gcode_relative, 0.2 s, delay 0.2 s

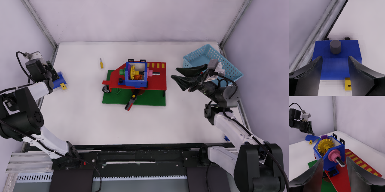R 294 -158 305, 52 80 29, 84 -54 -1, 39. L 441 496 96, 77 43 -48, 49 -87 -1, 42. Camera -89 -10 837, 47 -2 -88, -2 -100 1

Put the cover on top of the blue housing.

T2 G91 G1 X2.5 Y1.5 Z-9.8 A0.0 B0.0 C0.0 S42.3
